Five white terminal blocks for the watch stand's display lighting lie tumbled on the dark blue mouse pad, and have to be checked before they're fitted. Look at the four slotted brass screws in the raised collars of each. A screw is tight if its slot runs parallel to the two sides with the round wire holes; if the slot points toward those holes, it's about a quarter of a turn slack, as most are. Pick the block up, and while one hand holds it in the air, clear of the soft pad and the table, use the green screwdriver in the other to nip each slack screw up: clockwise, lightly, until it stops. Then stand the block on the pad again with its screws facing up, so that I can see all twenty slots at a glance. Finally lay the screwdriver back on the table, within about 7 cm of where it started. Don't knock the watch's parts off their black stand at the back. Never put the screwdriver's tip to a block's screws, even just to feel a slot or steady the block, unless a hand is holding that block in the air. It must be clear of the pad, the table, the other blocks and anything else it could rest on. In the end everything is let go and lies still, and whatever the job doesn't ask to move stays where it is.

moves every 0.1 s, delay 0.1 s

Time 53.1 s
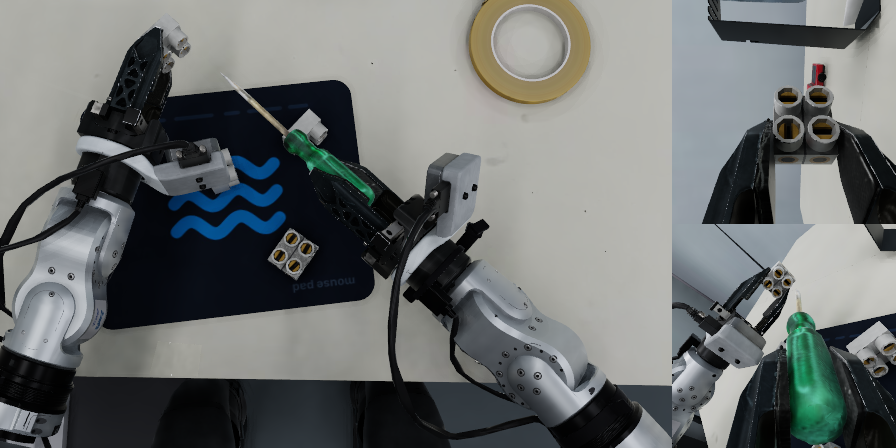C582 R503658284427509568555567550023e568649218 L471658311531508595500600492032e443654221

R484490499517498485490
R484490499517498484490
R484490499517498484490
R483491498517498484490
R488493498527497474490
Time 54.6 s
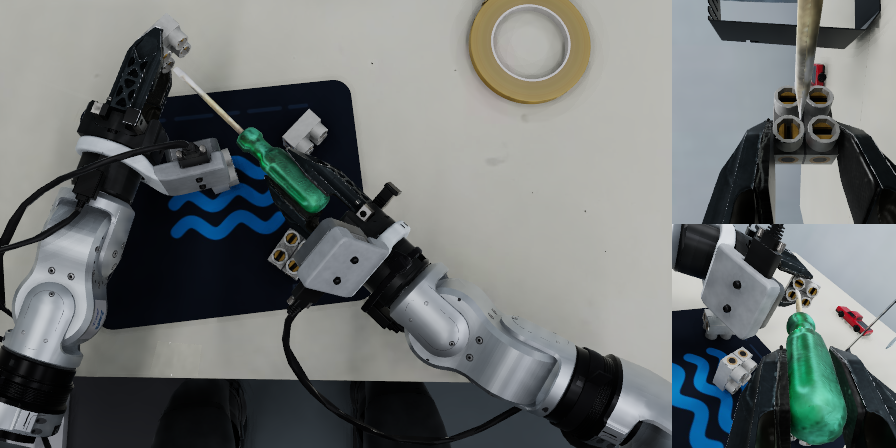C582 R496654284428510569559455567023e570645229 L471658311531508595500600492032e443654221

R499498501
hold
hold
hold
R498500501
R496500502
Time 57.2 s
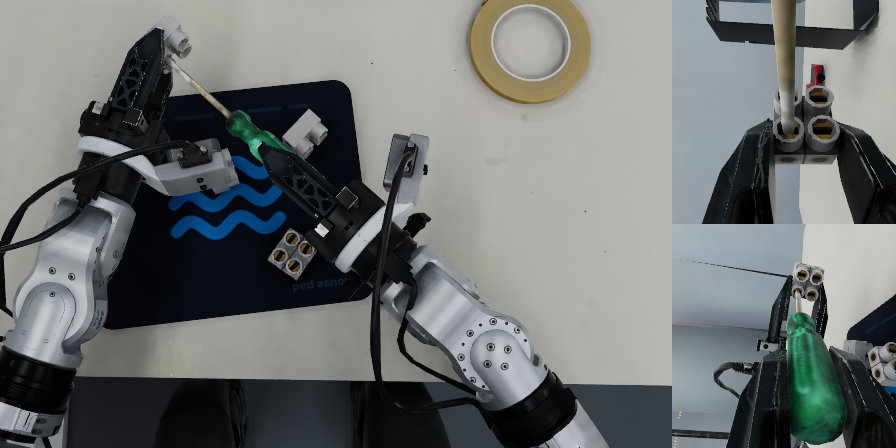C582 R493654286427508568519598509023e557656219 L472658310531508595500600492032e443654221

R511501491517498485490e510496490 L494500502
R515505491516497485490 L491501503500497500490
R512504493512497490490 L492501502
R508504495508497494490 L494501502
R507504497506498496490 L496501501
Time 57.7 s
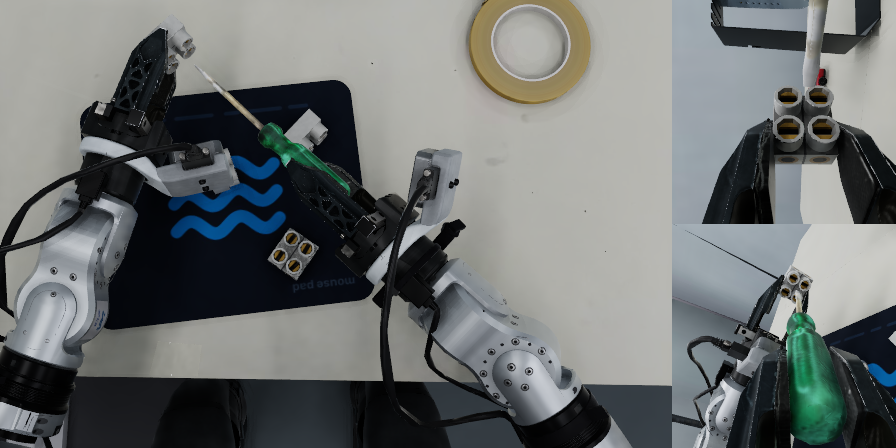C582 R499655284427507568538587532023e562653216 L472658310531507595501600493032e443654221

R508508497505499495490 L498501501
R508507498504499496490
R507506498503499497490
R507505498503499497490
R506505498503499497490
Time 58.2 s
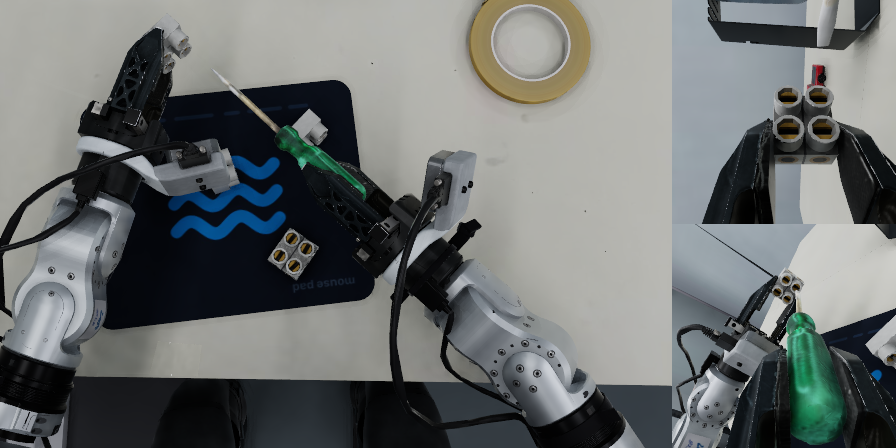C582 R503657284427507568544582538023e564652215 L471658311531507595501600492032e443654221

R506505498503499497490
R504504498
R502503498
R500501498
R500501498
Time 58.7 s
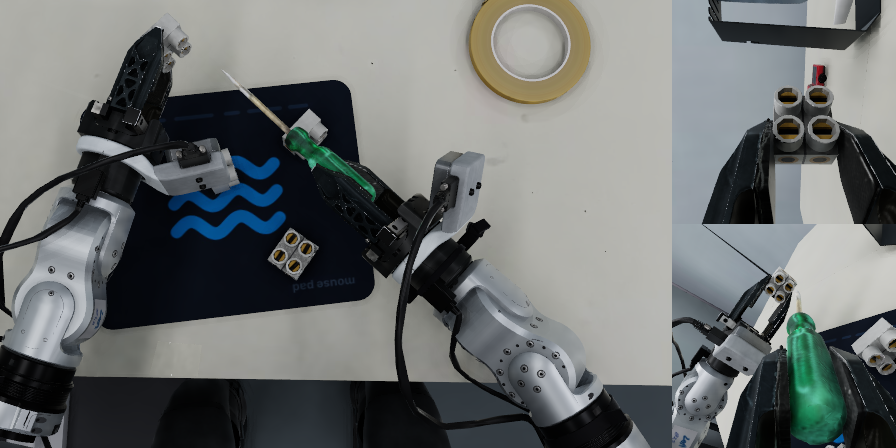C582 R505659284427508568546579540023e565652214 L471658311531507595501600492032e443654222

R500501497
R500501497
R500501498
hold
hold
hold
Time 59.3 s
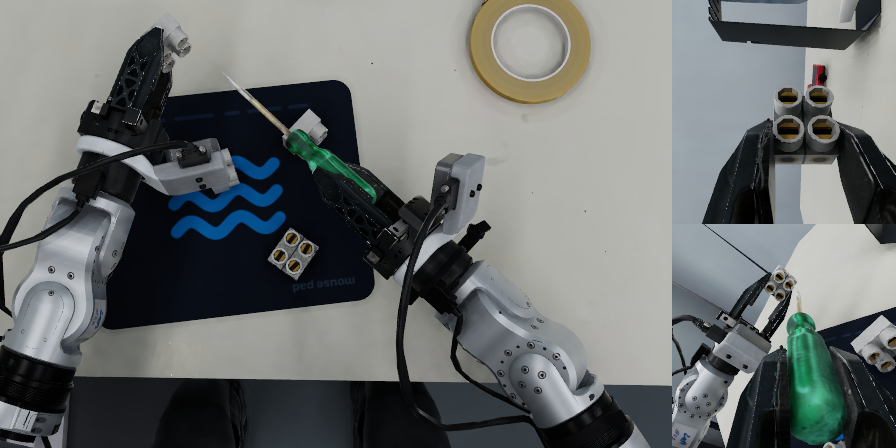C582 R505659284427507568546579541023e565651214 L471658311531507595501600492032e443654221

hold
R502500497501499499490 L500500498498500498490
R505500495503499498490 L500500496496500497490
R513496491505499496490 L500501490492500494490
R519491488507500495490 L501502486489500491490
R524487487508500494490 L501502483486500487490
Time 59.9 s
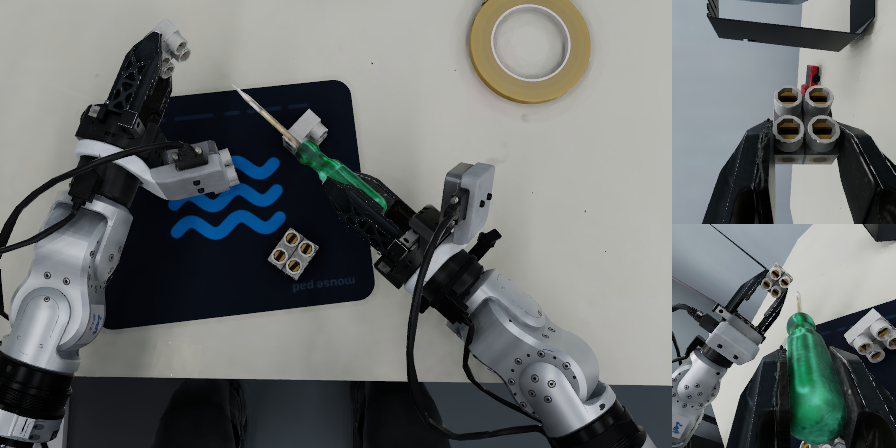C582 R509659281427509567549576543023e568649211 L471659308531513594507599485032e442654219

R525484488508499495490 L501501481485501485490
R522485492506499497490 L501503479483501483490
R518486495504500500490 L502503478483501483490
R510490499 L502504478483501483490
R505494501 L503505478483501483490
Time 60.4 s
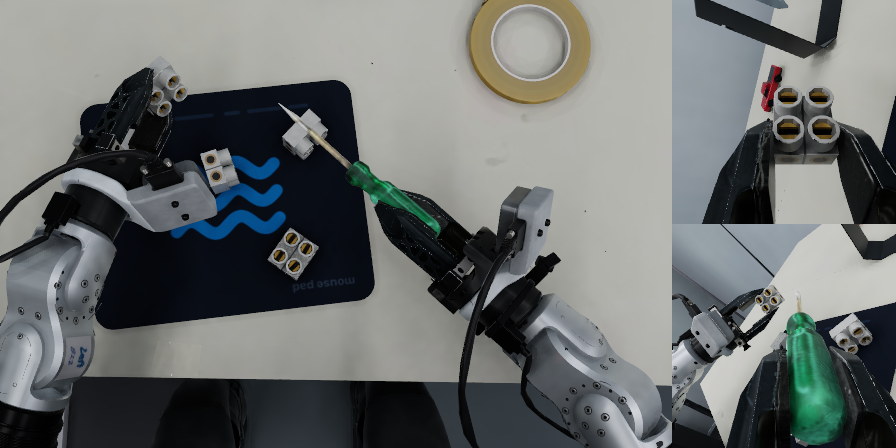C582 R518655277426508567552570549023e574642206 L470660301535526590527589464032e442654214

R501496501 L503507478482501483490
R501498501 L503508477482501483490
R501498501 L502509477482501483490
R501499501 L502510477482501483490
L503511477482501483490
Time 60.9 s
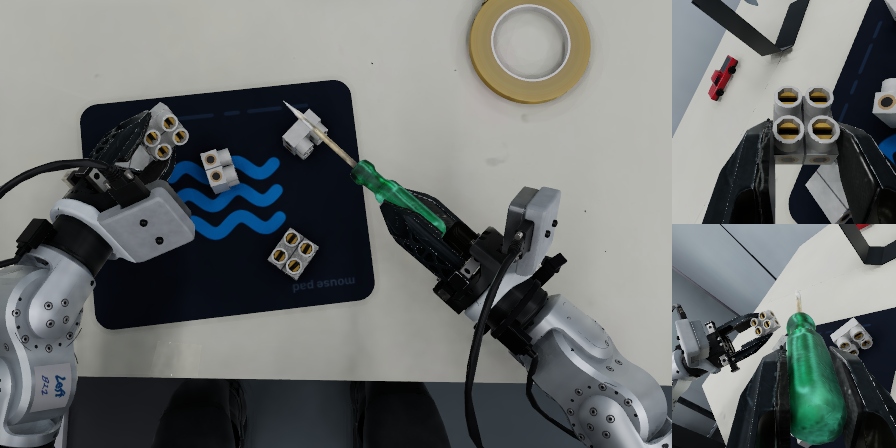C582 R518654277426507567552570549023e574642205 L471663291543538582547568444032e443654208

L503512476482501483490
L503513476482501483490
L503514476482502483490
L504515476482502483490
L504516476481501483490
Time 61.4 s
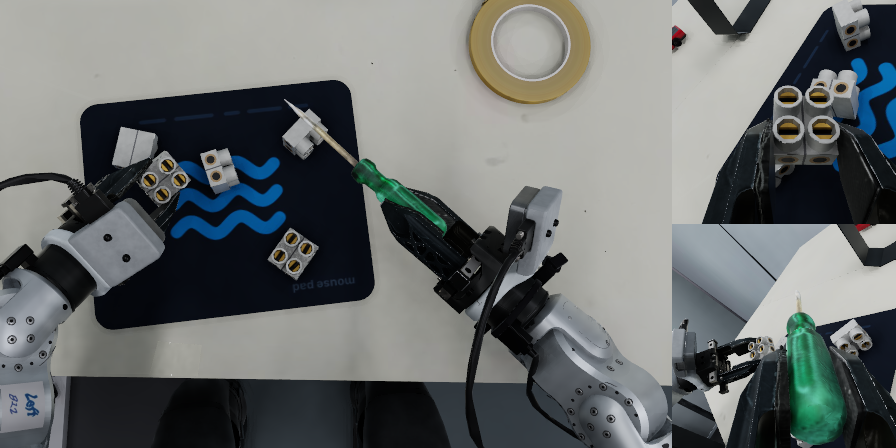C582 R518654277427507568552570549023e574642205 L471668281555546570561535429032e444654203

L503520479482501485490
L502521483485501487490
L502518487488501490490
L503515490491501492490
L503514492493501494490
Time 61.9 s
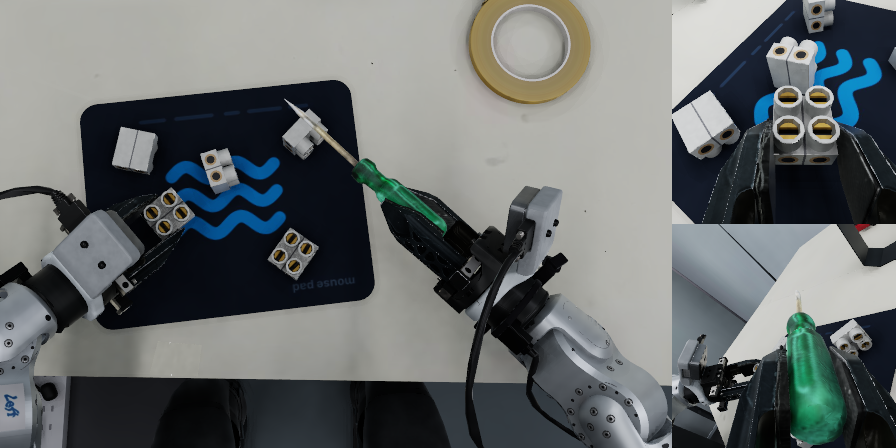C582 R518654277427507568552570549023e574642205 L471675276563548561565510425032e445654201

L503513493495501495490
L504511494496501495490
L505509494496502496490
L505510495496502496490
L505510495496502496490
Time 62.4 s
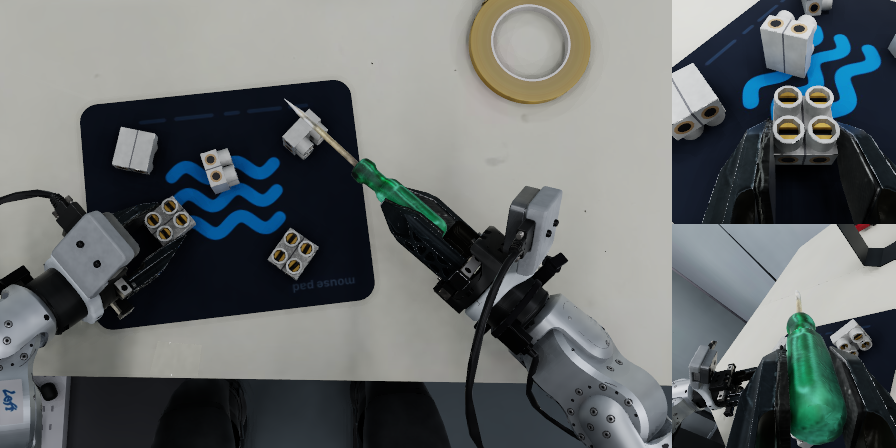C582 R518654277427507568552570549023e574642205 L471679275565548559566503425032e445654201

L504509495497501496490
L505506495498501497490
L505505495498501498490
L504504495497501499490
L504504495497501499490
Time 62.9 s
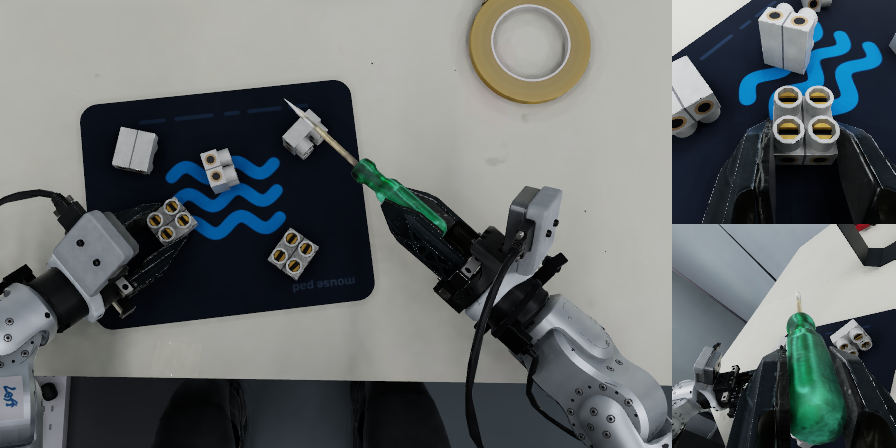C582 R518654277427507568552570549023e574642205 L471680275566547559566502425032e446655201

L504505494497501499490
L504504495498501499490
L503504495
L502504496
L502503496
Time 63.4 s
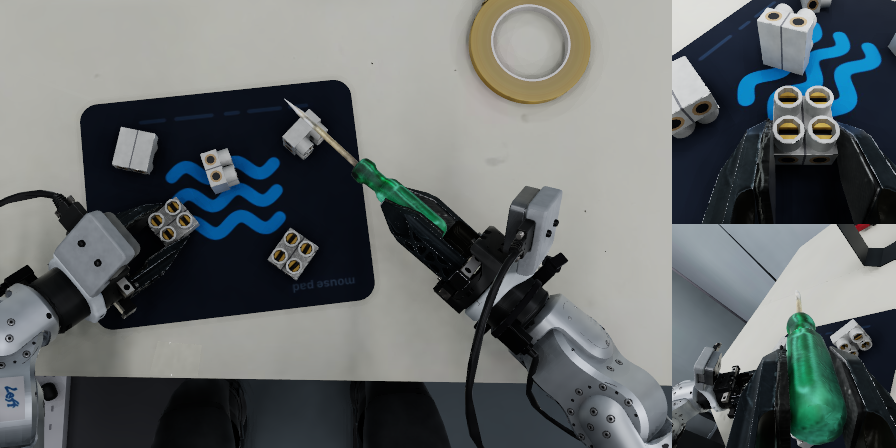C582 R518654277427507568552570549023e574642205 L471680275566547559566501425032e446655201

L501502497
L501502498
L500502498
L500502498
L500502499
L500502499
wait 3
L500501499499501500521
L500501499499501500521
L499500501500500500517
L495498505502497501500
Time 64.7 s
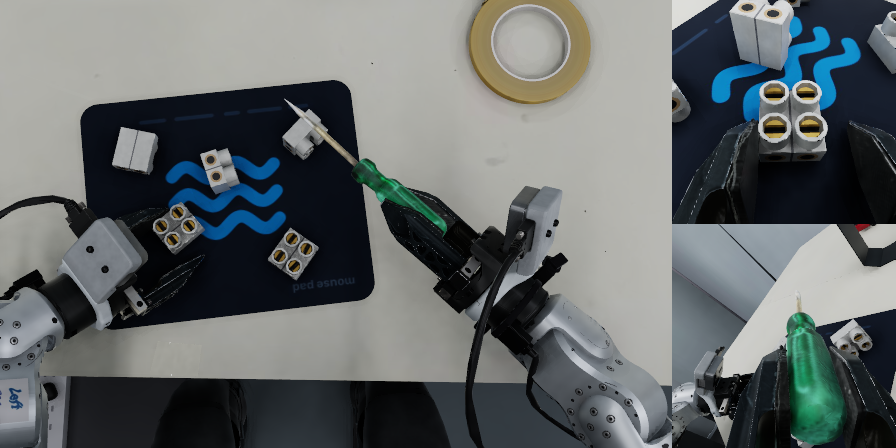C582 R518654277427507568552570549023e574642205 L474681272569548554563497422050e446655201

L495498506502497501500
L494498506502497501500
L495498506502497501500
R506499499501500499490 L492493502501498503500
R512499498 L490488498500499504500
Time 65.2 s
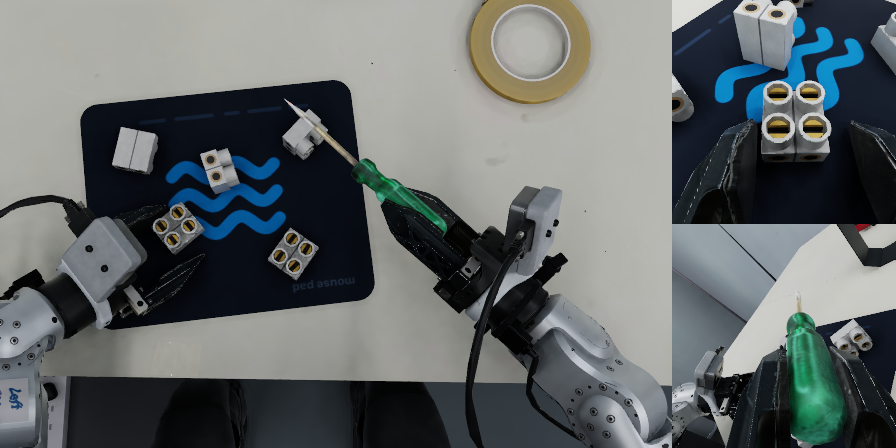C582 R518654277427507568552570549023e574641205 L473681273568548555564498423051e445654201

R524498497503499497490 L490479493497502507500
R534497496505500496490 L493472493497505508500
R540497496505500495490 L499473497494507512500
R541496497506500495490 L504477501493508514500
R533496499505500496490 L510486506491508517500
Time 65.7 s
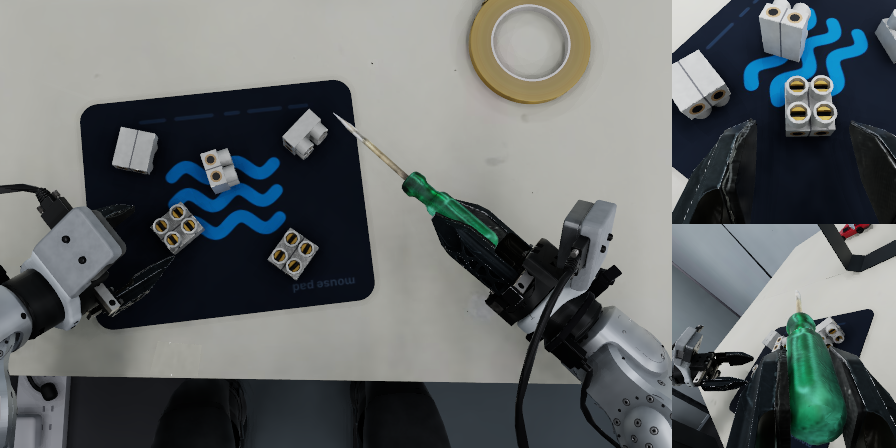C582 R532654274426508567555565553023e578635201 L468673273560563549562502421052e438650207

R526496500504501497490 L513494507489508518500
R515497501503501498490 L513498508488507519500
R509499501 L512501506487507519500
R505499502 L512502506486507519500
R504500501 L510503507486506520500
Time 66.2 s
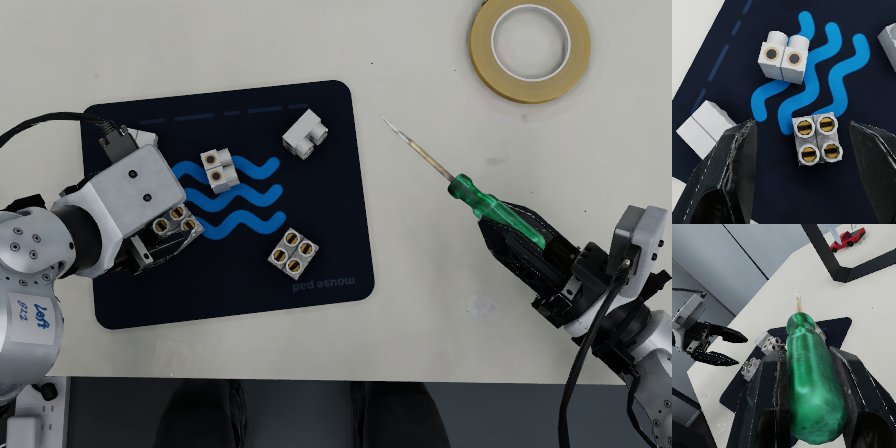C582 R537653274427507568556561555023e579631200 L474669278543584532551506414052e434641231

R503501501 L509503507486506520500
R503501501 L508503507486506520500
R502500501 L508502507487506519500
L509502506488504517500
L507502503490503513500e522463525
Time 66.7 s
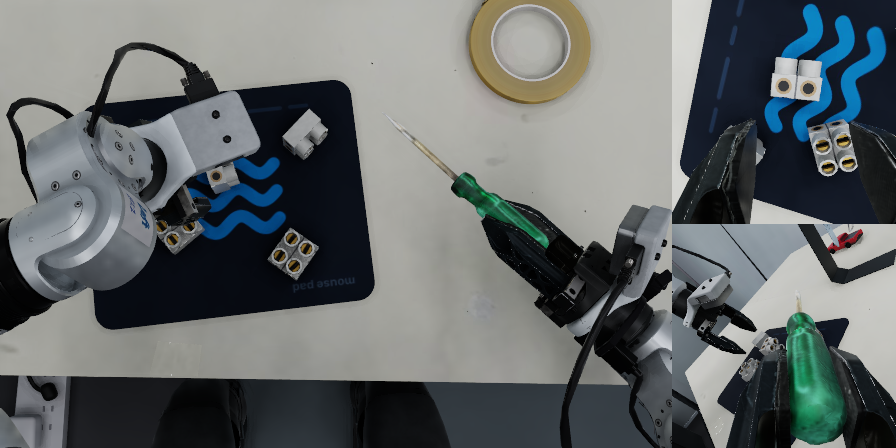C582 R538653274427507568557561555023e579631200 L477669284520597515541506409052e440627251

L507502499490502510500
L507500503493503507500
L509496508495503507500
L507494508497502505500
L507494509498502504500
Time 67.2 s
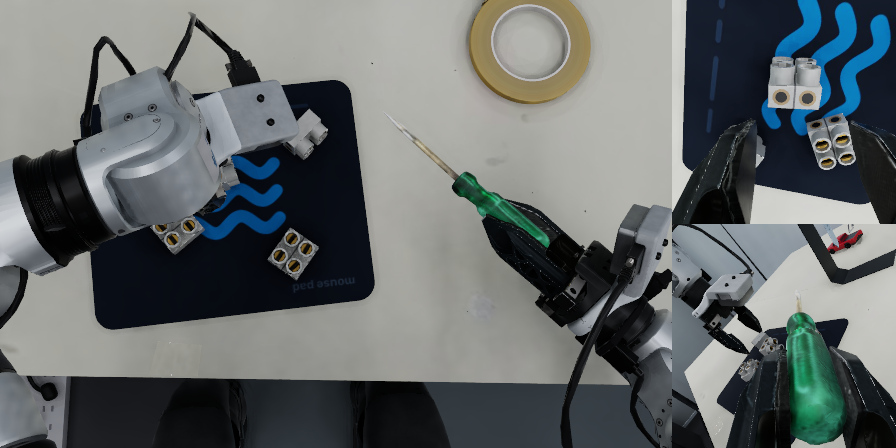C582 R538653274427507568557561555023e579631200 L479670284503600501537500407052e449616259

L506493509499503504500
L506493509500502502500
L505493508
L505493507
L506492507503502498500
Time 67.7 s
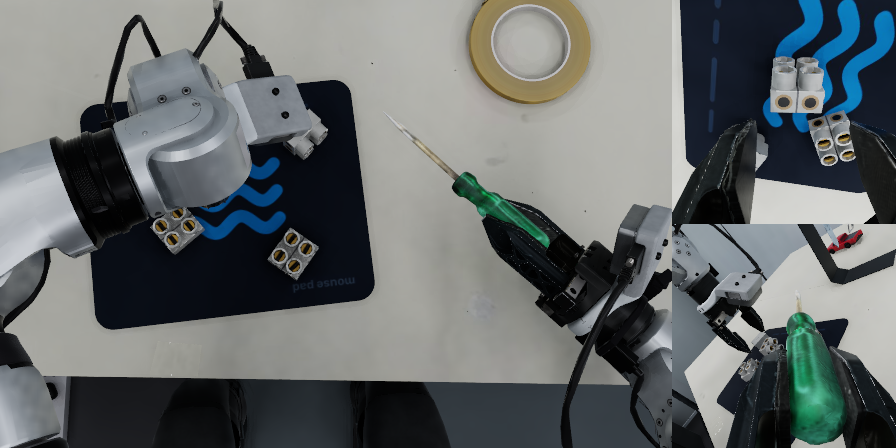C582 R538653274427507568557561555023e579631200 L479670285497600497536498407052e453614261

L506492507503502498500
L506492507503502498500
L505494505502501498500
L504496503
L503497502
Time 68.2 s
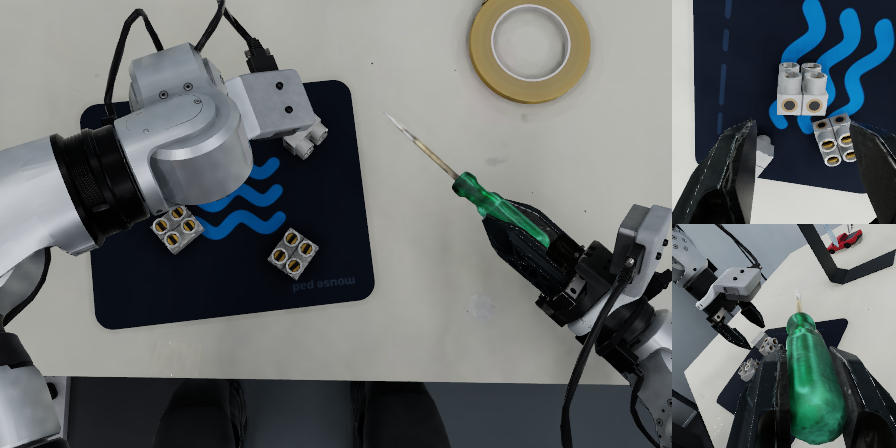C582 R538653274427507568557561555023e579631200 L480669286498600499535499406052e454613261

L502498501
hold
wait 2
L501509499
L502516498
L501515499
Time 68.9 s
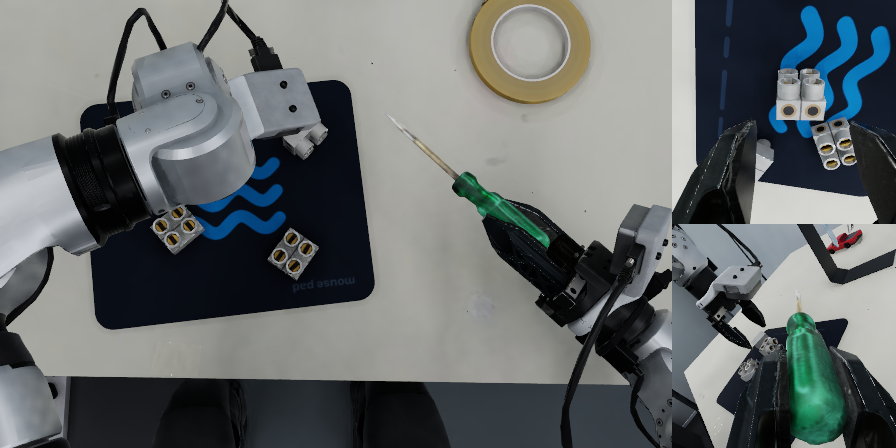C582 R538653274427507568557561555023e579631200 L481671286499600499535499406052e454614261

L500512501
L500512501
L500513500
L500511500
L500510500
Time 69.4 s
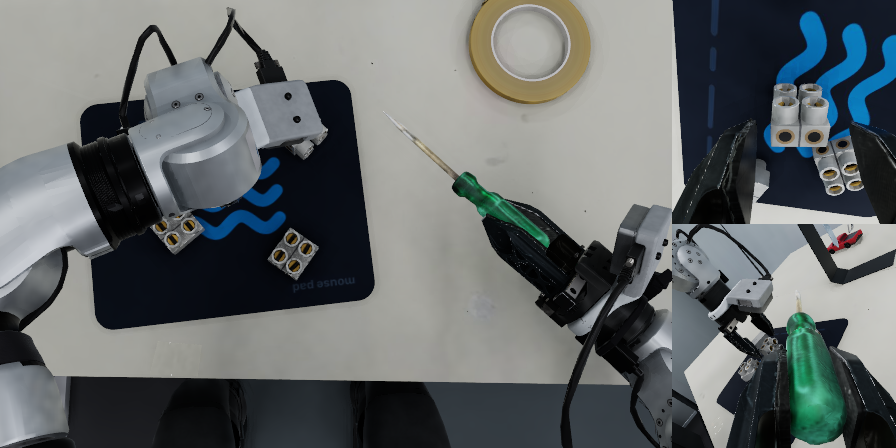C582 R538653274427507568557561555023e579631200 L481676286499600499535499406052e455618261

L499508500e500498500
L499508500e500497501
L499509497
L498508498
L499506498
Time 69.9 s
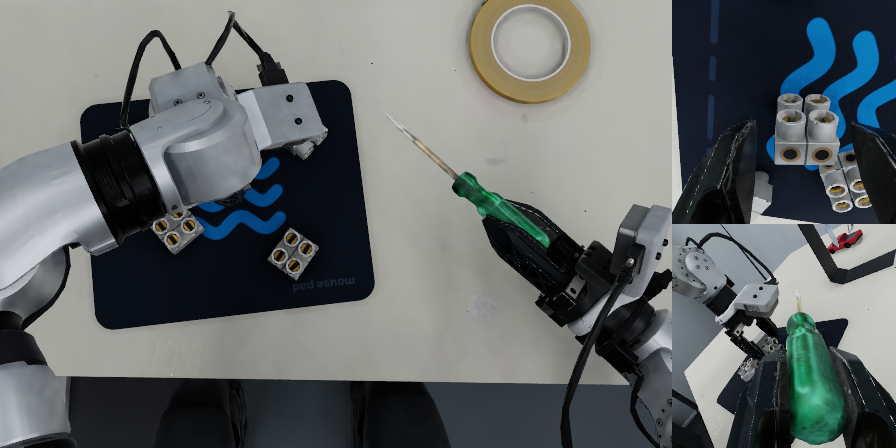C582 R538653274427507568557561555023e579631200 L481678287499600500535501406052e455618261

L499504497
L499504496
L499503496
L498503497
L499502498
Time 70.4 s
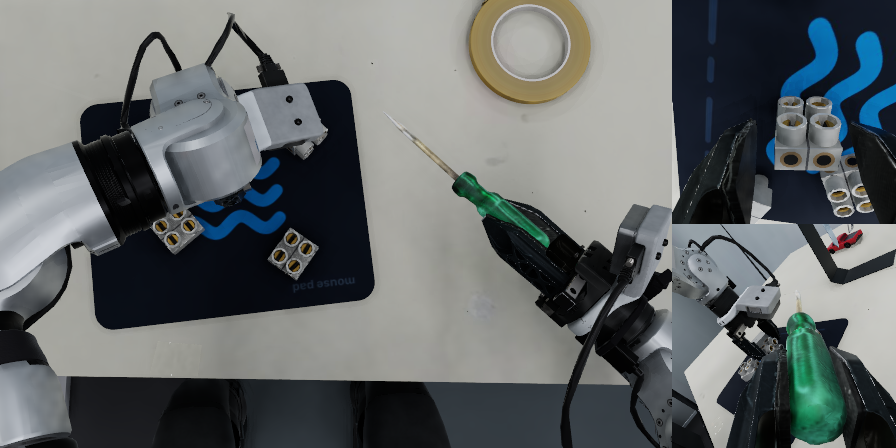C582 R538653274427507568557561555023e579631200 L481679287499600500535500406052e455619261

L499502498
hold
hold
hold
hold
L500499501500501500460
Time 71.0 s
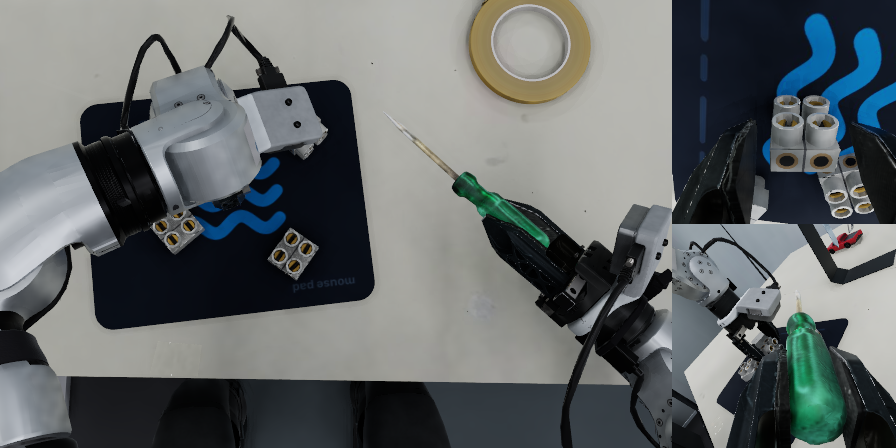C582 R538653274427507568557561555023e579631200 L481679286499600499535500406052e455619261

L500499501500501500460
L500499501500501500463
L500499501500500500469
L500499501500500500469
L500499501501500500469
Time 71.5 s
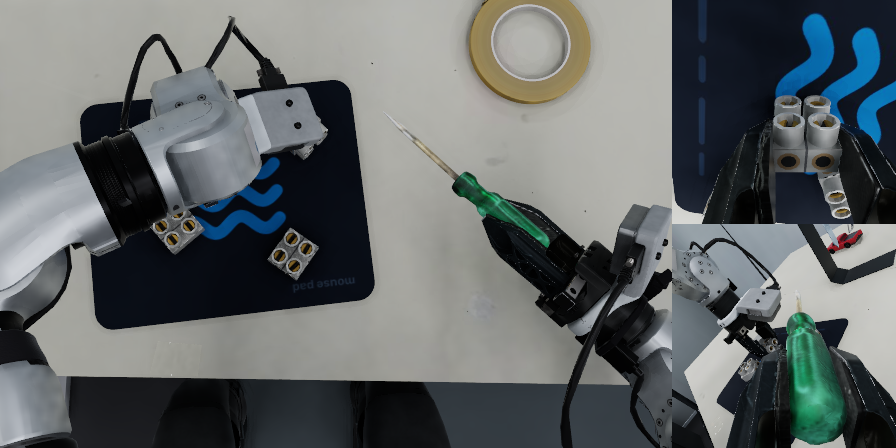C582 R538653274427507568557561555023e579631200 L481679286499600499534499406032e455618261

L500494501503501499490
L500489501505502499490
L500483502509505497490
L501478502512507496490
L501478505516509495490
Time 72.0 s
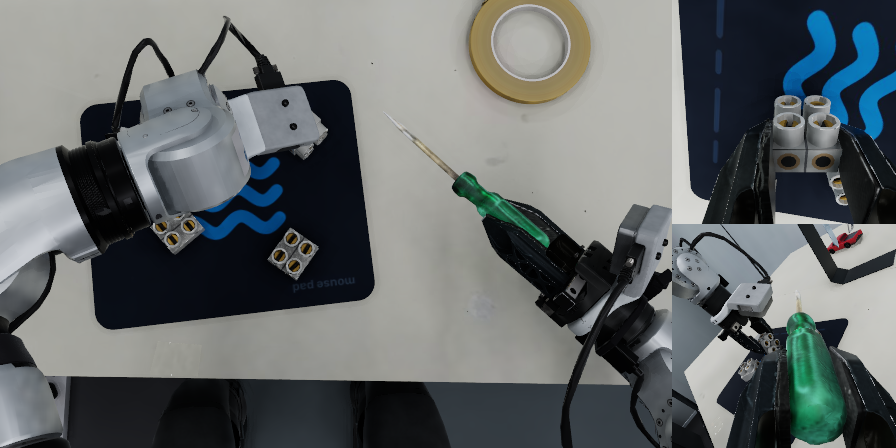C582 R538653274427507568557561555023e579631200 L480675287500600507531506405032e452617260

L502482505518510495490
L501488508520510494490
L501490511521511494490e476499487
L501491513522511493490e476497485
L502493510521511493490
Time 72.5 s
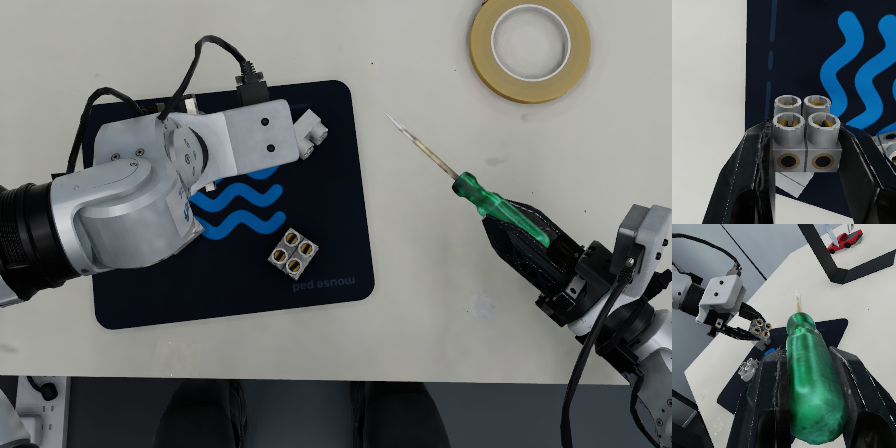C582 R538653274427507568557561555023e579631200 L478668292510592537519535408032e441617254

L503496508520512493490
L502494511521512494490
L502492513522512494490
L502492512522512494490
L502492511522512494490
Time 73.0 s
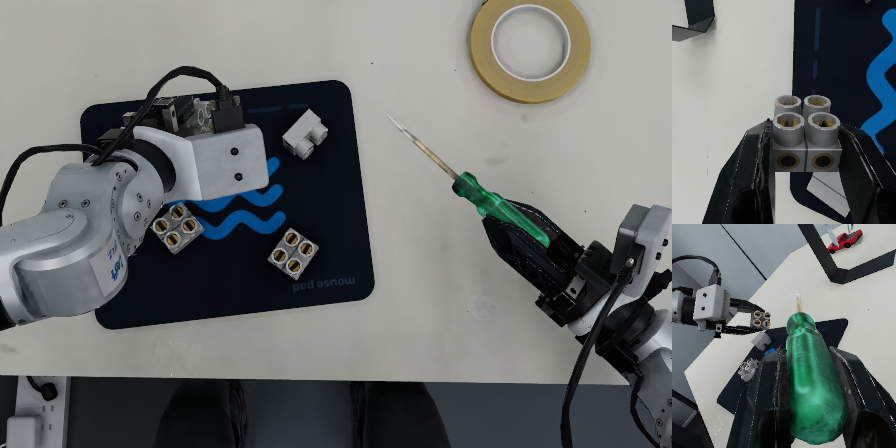C582 R538653274427507568557561555023e579631200 L476667297524576560509560420032e432617246

L501491511522512494490
L502491511522512494490
L501491511522512494490
L500491511522511494490
L499491510522511494490
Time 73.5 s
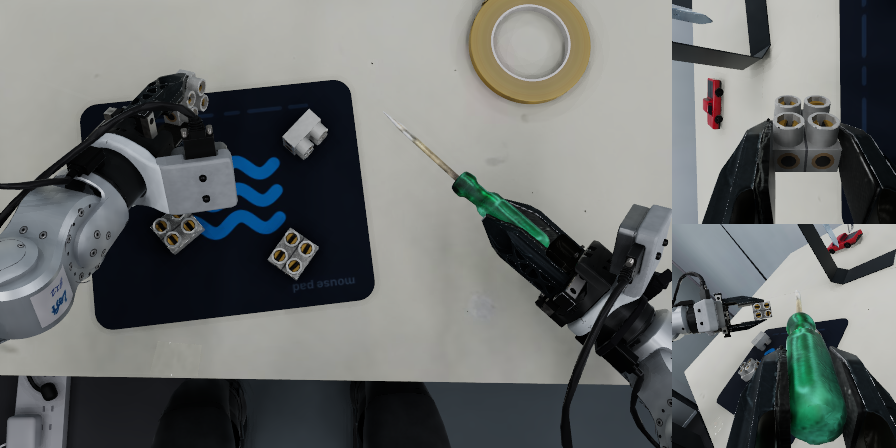C582 R538653274427507568557561555023e579632200 L475664302540552576503582442032e427619239

R494501501501500499490 L498491510522511494490
R489502503502500498490 L497492510522511494490
R475503506505499496490 L496493509521510494490
R465504508506499494490 L497494508520510494490
R472503505505499495490 L497496505513507496490
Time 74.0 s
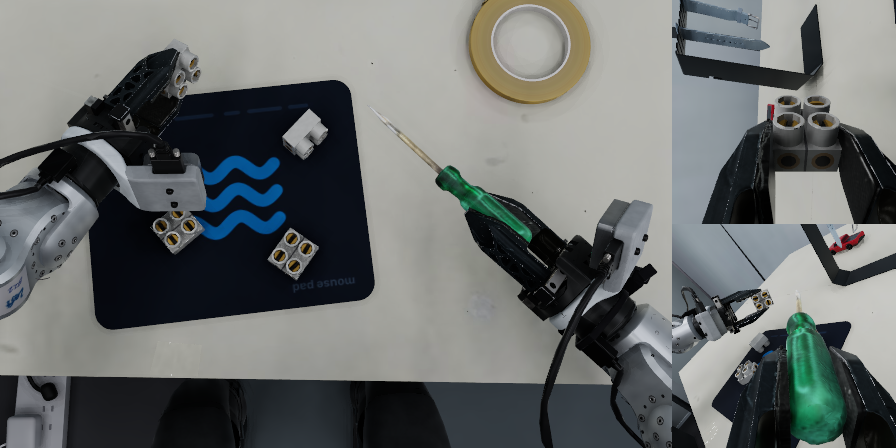C582 R533653276428507569559558557023e578634201 L474661306554525580503595469032e427622238

R471504504505499495490 L496497504511506497490
R466505506506499494490 L497497503511505497490
R457504508508498493490 L497498504512506496490
R470504503505498494490 L496499503508504497490
R470506504505498493490 L495500503507503497490
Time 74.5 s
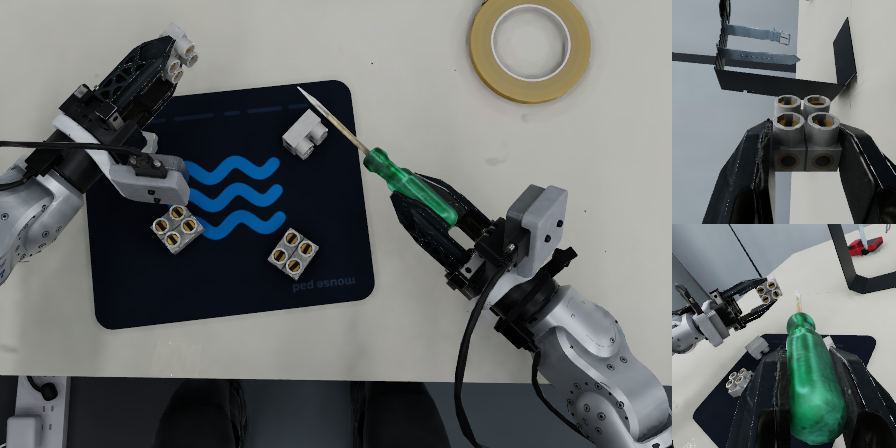C582 R518655280428507569563547562023e573643207 L474659309564506576504599488032e430627240

R469505506506498493490 L496498503508503497490e506511502
R466503508507498493490 L496498503508503497490
R475505504505499494490 L495496503507502497490
R479505504504499494490 L495496503505501497490
R481503504504499495490 L497497502504501497490
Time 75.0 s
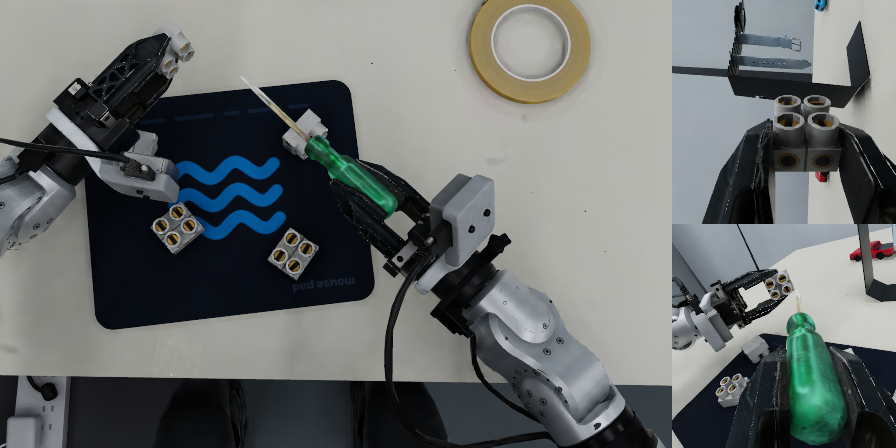C582 R508656283428508569566537565023e568649212 L473659310568498573506600497032e432630242

R483502504504498496490 L497497502503500498490
R485501503504498496490 L498497502502500498490
R487500503504498497490 L498497501
R488500502503499498490 L499498501502500498490
R489500503503499498490 L499498501
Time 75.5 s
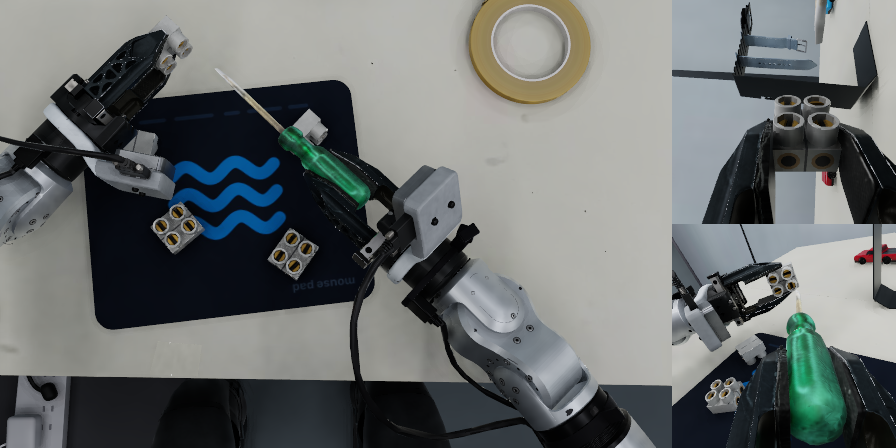C582 R503658285428509569568530567023e565651216 L473658310569494572507600501032e433631243

R489499503504499497490 L498499501
R489498503504498497490
R492498501520497481490
R494498500536496466490
R494497499547495456490
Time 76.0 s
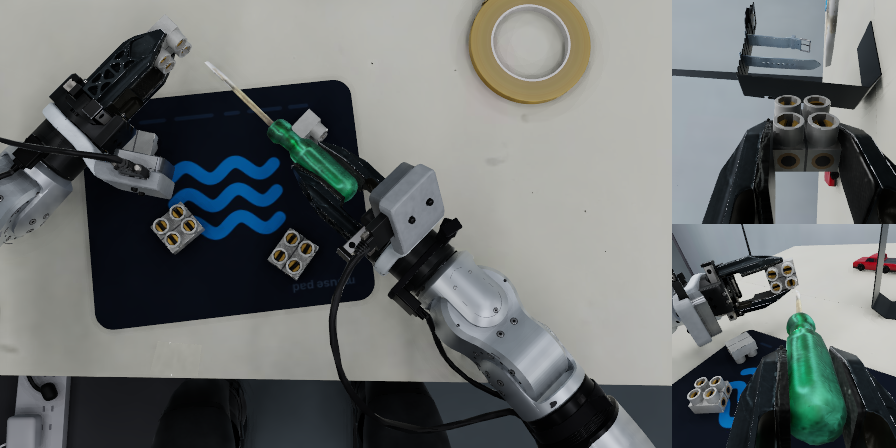C582 R501658286429510569570501572023e565651219 L473658310569493572508600502032e433631243

R493496498549494454490
R493496497533495470490
R494496497516497486490
R494495498506498498490
R495495499503499500490
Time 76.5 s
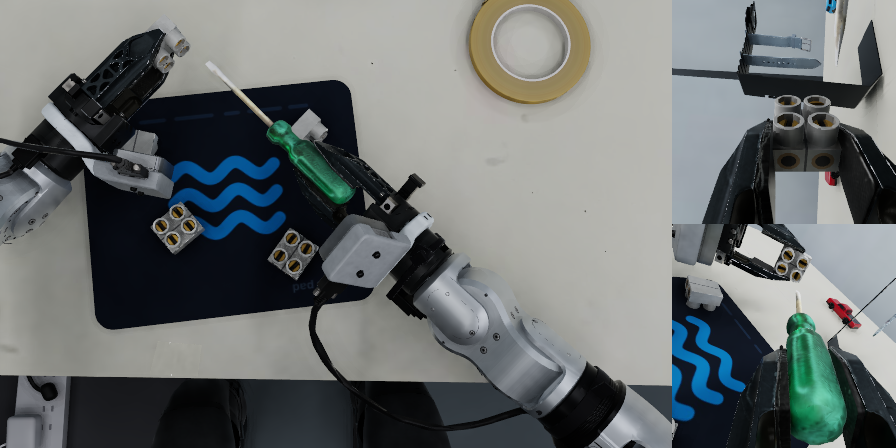C582 R501659286429510570556447564023e568648222 L473658310569493572508600502032e433631243

R495495499503499500490
R496495499
R496496499
R497497499
R499498499
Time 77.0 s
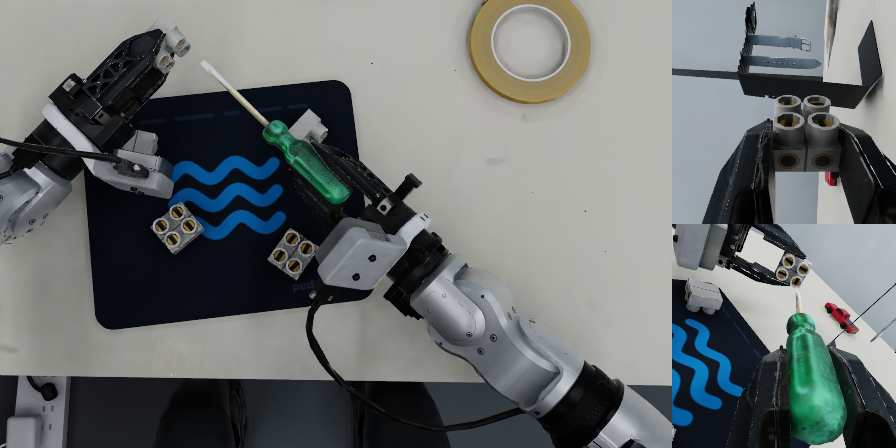C582 R500658286429509570555445563023e568648222 L473658310569493572508600502032e433631243

R499499500
hold
hold
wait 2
R498497500499500501490
R496493501499501501490
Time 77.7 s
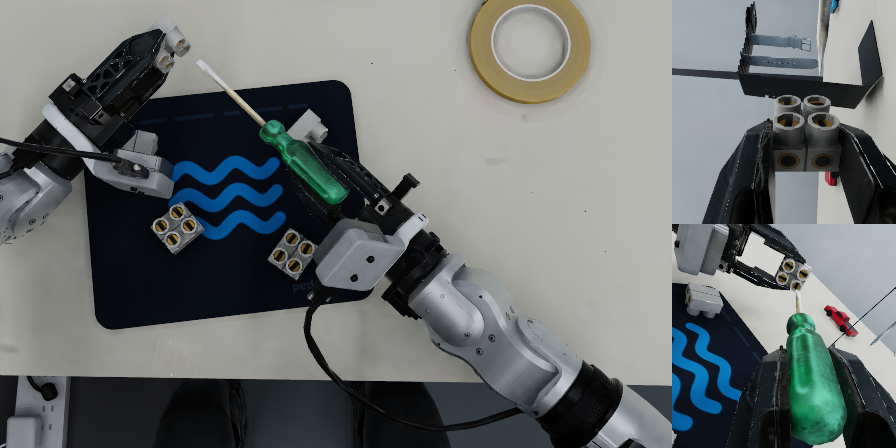C582 R500657286429508570555445563023e567649223 L473658310569493572508600502032e434631243

R494489501498501502490
R493487501498501502490
R496492500
R499496500
hold
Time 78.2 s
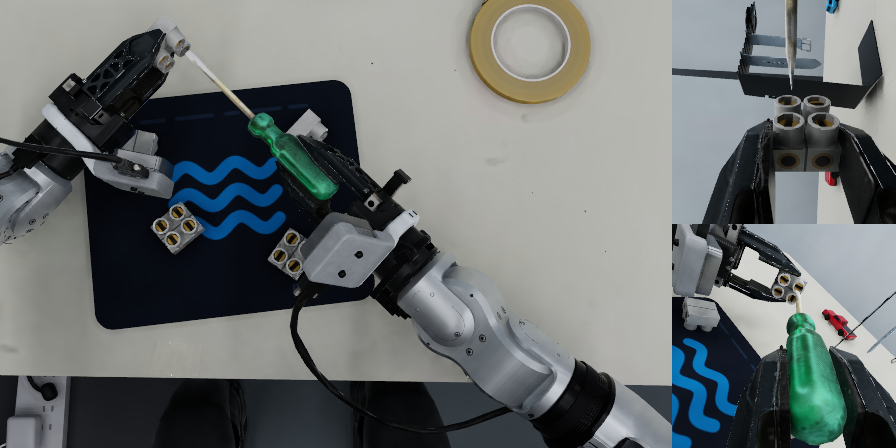C582 R498654286429508570556446563023e567649224 L473658310569493572508600502032e434631243

hold
hold
Re507492509
Re513482519
R498501498e515475526
R498503497e512474527
